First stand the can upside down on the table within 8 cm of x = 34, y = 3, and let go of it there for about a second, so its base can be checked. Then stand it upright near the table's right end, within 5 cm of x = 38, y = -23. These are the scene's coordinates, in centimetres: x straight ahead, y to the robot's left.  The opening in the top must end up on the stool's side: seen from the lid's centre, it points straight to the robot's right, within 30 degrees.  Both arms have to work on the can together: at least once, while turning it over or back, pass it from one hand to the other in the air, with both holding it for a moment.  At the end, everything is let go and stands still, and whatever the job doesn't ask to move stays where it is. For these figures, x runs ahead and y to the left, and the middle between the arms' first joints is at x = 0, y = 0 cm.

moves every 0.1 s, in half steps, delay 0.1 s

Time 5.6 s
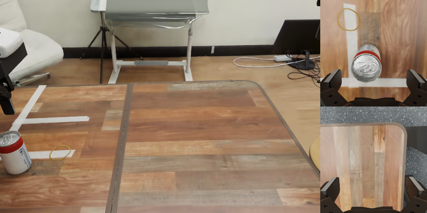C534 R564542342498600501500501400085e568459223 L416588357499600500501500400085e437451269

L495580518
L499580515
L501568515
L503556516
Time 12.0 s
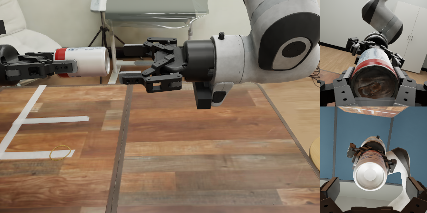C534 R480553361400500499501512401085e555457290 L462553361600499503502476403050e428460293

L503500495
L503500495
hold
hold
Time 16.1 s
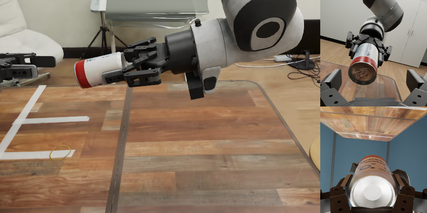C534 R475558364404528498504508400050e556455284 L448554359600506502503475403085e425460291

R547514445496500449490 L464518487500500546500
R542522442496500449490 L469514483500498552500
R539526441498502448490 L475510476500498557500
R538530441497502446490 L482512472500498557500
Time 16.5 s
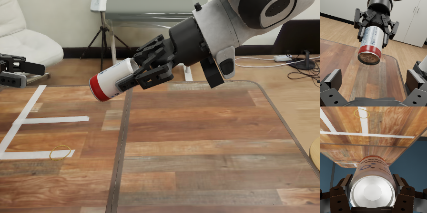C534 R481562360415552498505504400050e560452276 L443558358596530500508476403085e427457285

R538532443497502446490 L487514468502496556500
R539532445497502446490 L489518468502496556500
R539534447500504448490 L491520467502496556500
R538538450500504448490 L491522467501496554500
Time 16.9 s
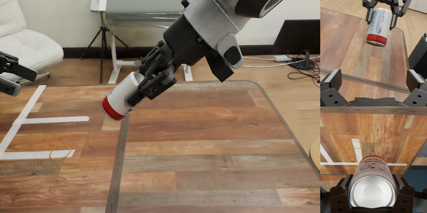C534 R485568355432574498504500400050e562451270 L440562354583555500514479403085e432452272

R536540450500504448490 L494522468501498554500
R535542453501504445490 L494522468501498554500
R536544457501504445490 L493524471502498556500
R537544460501506447490 L493526471502496556500
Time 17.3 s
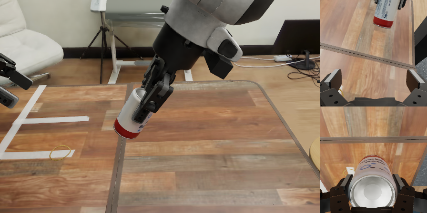C534 R489574350455589497501498400050e561451268 L438566351565576499519483403085e437451261

R537548465503506446490 L493526471502496556500
R537552471503506446490 L493526473502496556500
R534556474503506446490 L493528473504498556500
R529562480503506451490 L494528477504498556500
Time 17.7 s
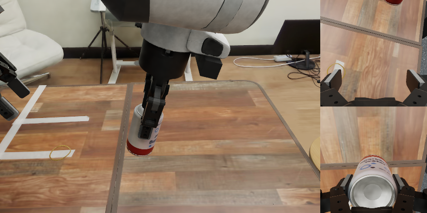C534 R492580346480598499497499400050e559451268 L437570349541591499523488403085e441450252

R525564486502506455490 L493530477503498554500
R518570492500508468490 L492528482502498550500
R514570498498508480490 L491524484502496546500
R511560503496506489490 L487518487502496533500
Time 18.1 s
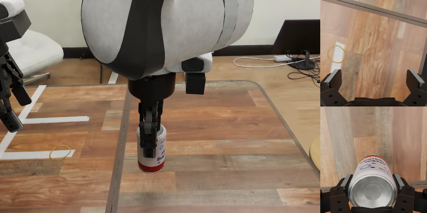C534 R494589343498600500493500400050e554452273 L437574347516599498524494403085e445451248

R508554506498506494490 L486514490504496526500
R504546507 L485510492502496520500
R504542505501502497490 L485508494504496518500
R503536503 L488506496503498516500
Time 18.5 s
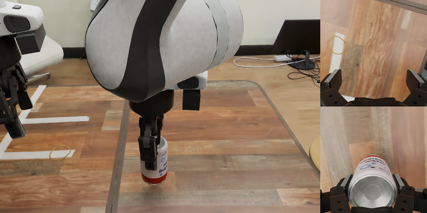C534 R495595343500600499489499401050e551454278 L436576346505600499525497403085e448451247

R505526503 L488504496502498512500
R505524503 L490502495502498508500
R505522503 L488500496502498506500
R505524503 L488500496
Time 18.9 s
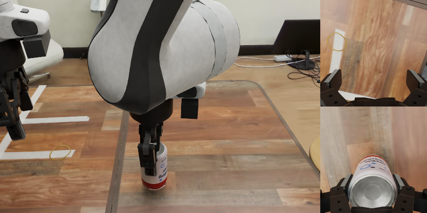C534 R494599343500600499488499401050e549455281 L436576346502600499525498403085e449451247

R505526503 L488500496
R507524502 L492500496
R507518502 L495500497
R508512504
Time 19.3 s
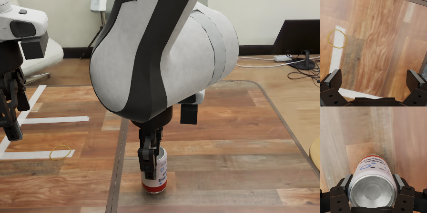C534 R494601343500600499488499401050e548456283 L435577345500600499526499403085e449451246

R506508504
R506506504
R504504501
R504504499
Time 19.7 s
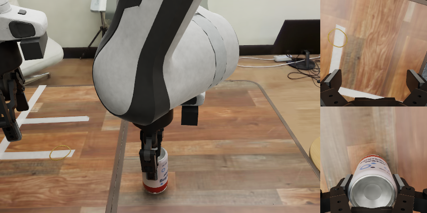C534 R495602344500600499489500401050e548456284 L435576345500600500526500403085e449451246

hold
hold
hold
hold
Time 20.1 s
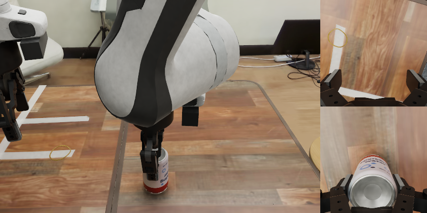C534 R495602344501600500489500401050e548456284 L435576345500600500526500403085e449451246

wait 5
R501504497
R501510497
R500512500
R500514500
R500512500
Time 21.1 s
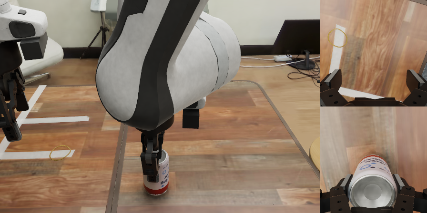C534 R495603343500600500489500401050e548457284 L435576345500600500526500403085e449451246

R501508502
R501506502
R501504502
R501504502500502500535
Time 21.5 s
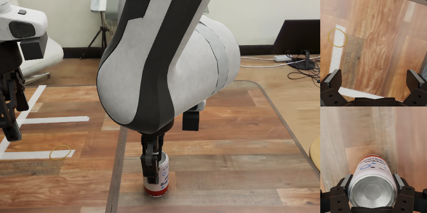C534 R495604343500600500489500401050e547457285 L435576345500600500526500403085e449451246

R501504502500502500535
R501504502500502500535
R501504502500500500527
R501478502500500500518
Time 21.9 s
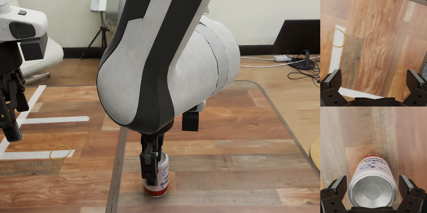C534 R495604344500600500489500401076e547457285 L435577345500600499526500403085e449451246

R501452502500500500509
R501422502
R501396497
R502400493
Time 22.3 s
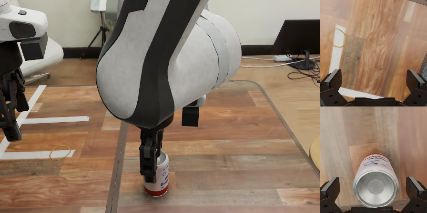C534 R495599345500600502488502401085e549455281 L435577345500600500526500403085e449451246

R513396494496500506500
R522398495492498513500
R528410495490498516500
R544416500490498522500 L518500498
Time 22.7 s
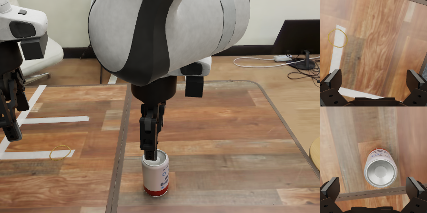C534 R496586347496600502487501401085e555452273 L435576346500600500526500403085e449451246

R558420502490496527500 L535500499
R563426500489496531500 L547500497
R566430502490496533500 L573502497
R564434502490496535500 L591502495
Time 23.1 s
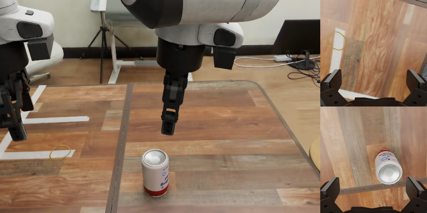C534 R506577352484599499487497401085e562451266 L439577346498600499525500403085e450451246

R561436501490494535500 L606502495
R540450493492494528500 L587502495
R538452494493494530500 L587502495
R536452494492492532500 L589504496501496496500
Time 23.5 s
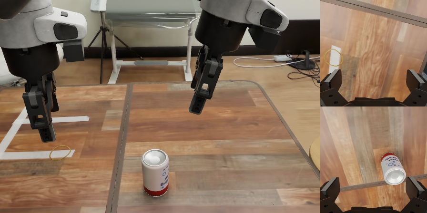C534 R516570356473596498487494401085e568450262 L452577345498600499524500403085e450452246

R544448500491492537500 L600506497501496496500
R534452500493494530500 L585506495
R534448508494494532500 L587510497
R531446511495492535500 L589512496501496496500
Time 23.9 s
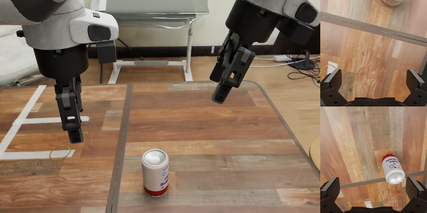C534 R526567358463593496487490401085e571450260 L463578345498600500524500403085e451451246

R535442516494492540500 L600516497501496496500
R526448515494492533500 L585514495
R522450516495492535500 L587516495
R513456515495492535500 L583518496498496494500
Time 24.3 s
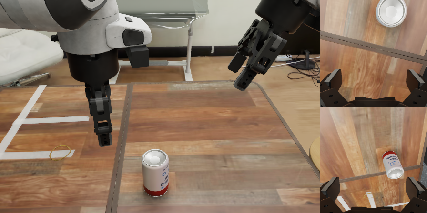C534 R534562361452587494489487402085e573451260 L475580345498600501525501403085e452451250

R507460515495492535500 L583518496498496494500
R505464515495492531500 L578518495498498494500
R498468513496492527500 L562514496
R492470513498492526500 L551512496
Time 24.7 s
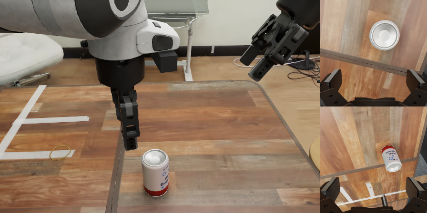C534 R539559362443582492490484402085e574451262 L485582344499600500525501403085e453451254

R487470511498492526500 L541510497
R487472511498492526500 L537510496
R486472509499492523500 L532508496
R486472509499492523500 L530508496
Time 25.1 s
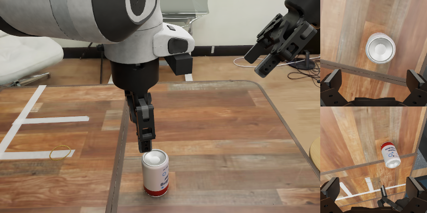C534 R541559364439578491491482402085e574451264 L490583344500600500525500403085e453451257

R484470509501492523500 L527508498
R484470509501494523500 L527508498
R484470509501494521500 L524508496
R481470506500494519500 L520506496
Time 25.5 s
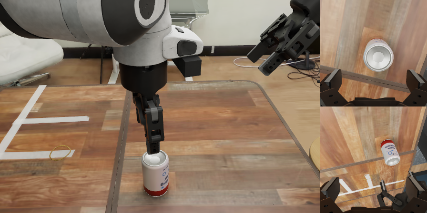C534 R543558364436576491492481402085e574451266 L493584344500600500525500403085e453451259

R478472505502492518500 L513504496
R477472506501492516500 L508502498
R476472504503492516500 L505500496
R476472504503494516500 L505500496
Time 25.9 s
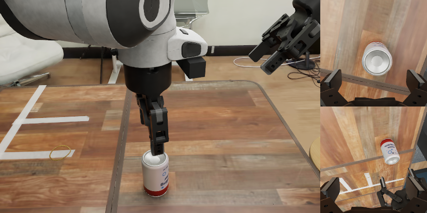C534 R543557364434574490493480402085e574451267 L494585344500600500525499403085e453451260

R480478504502494512500 L505500496
R488486502501496508500
R494494500
hold
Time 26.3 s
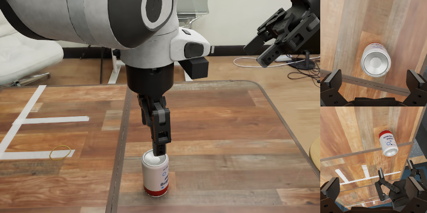C534 R540554365430571489496481402085e574451268 L495585344500600500526500403085e453451260

hold
hold
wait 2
R497500499499500509500 L499522498
R495498497498500520500 L503546495
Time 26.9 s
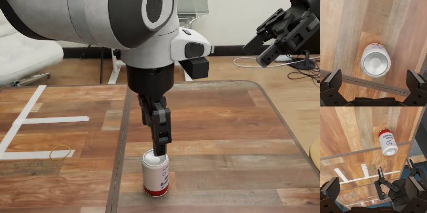C534 R540554365430570489497481402085e573451269 L495585344500600500526500403085e453451262

R493498498495500531500 L504572492
R494502500494500538500 L503592491
R492504502493500542500 L503592491
R491506505491500543500 L501586496
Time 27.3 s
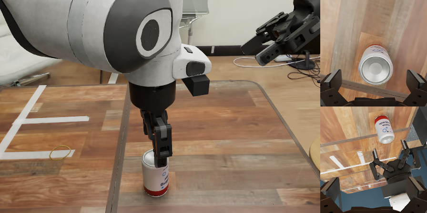C534 R538553364418555487500478402085e573452274 L496595343499600501525502403085e453452270

R491508505491500543500 L499566498
R491508505491498543500 L498550501
R491508505493498542500 L497532503
R491508503491498543500 L496520508
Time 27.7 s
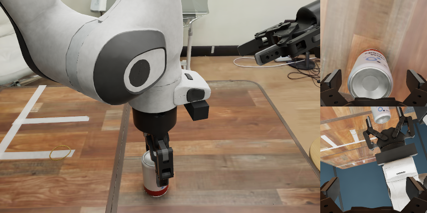C534 R536552364407534486506475403085e571455285 L496603342500600500525500403085e452454280

R491508503492498545500 L495510510
R491508503492498545500 L495504510
R492508502492498540500 L495500510
R492510502493498536500 L495500510
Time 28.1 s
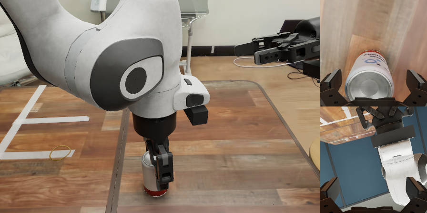C534 R535552364402510486511474404085e569459296 L496605342500600500525500403085e451455283

R492510502493496523500 L494500508500498500460
R492508501496496512500 L494498508500498500460
R494504500497496505500 L496498508500498500460
R494498500 L497498505500498500460
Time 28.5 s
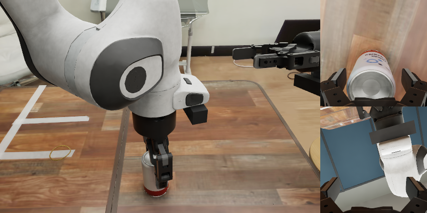C534 R535553364401501486514474404085e568463303 L496604343500600500526500403063e451455283

R495496497 L497498503498500501460
R495498497 L498498501498500501460
R497500497 L497484499501500496460
R497500497 L500470500501502489460
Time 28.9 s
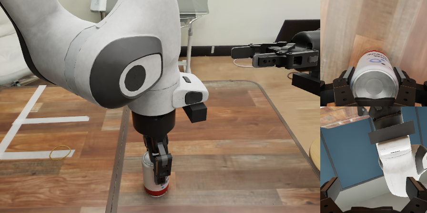C534 R534553364401500485515474404085e568464304 L496604343501600500526500404051e451455282

L503446503504504480460
L502424506508508472490
L499410509512510467490
L496404506515512461490
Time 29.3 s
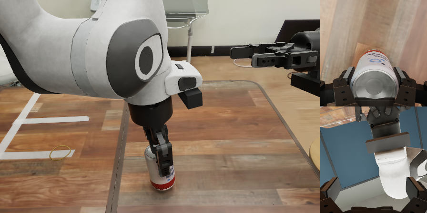C534 R534553364401500485515474405085e568464304 L499598346516599500526495404051e452453276

L498404501517514456490
L506404500518514452490
L513404502517514450490
L521404506518514446490
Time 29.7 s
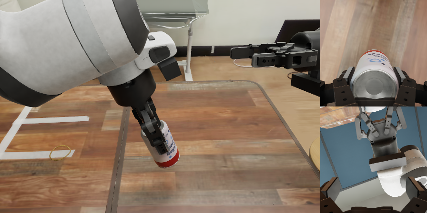C534 R534553364401500485515473405085e568464304 L498586349538592505522497403051e452451265

L528404508517514444490
L533404512519514441490
L539404517520512441490
L545404523522512440490
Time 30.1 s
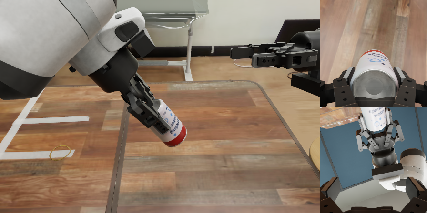C534 R534553364401500485515473405085e568464304 L500576351561579509517498402051e449451259

L550404526522510440490
L554406529524510439490
L556410530524508437490
L554420529522508440490
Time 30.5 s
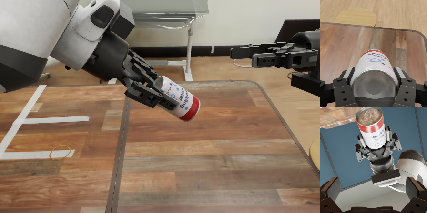C534 R534553364401500485515473405085e568464304 L506565355580558513514502401051e447450260

L542442524519506454490
L540452525519504456490
L539456523520504458490
L538456521518504458490
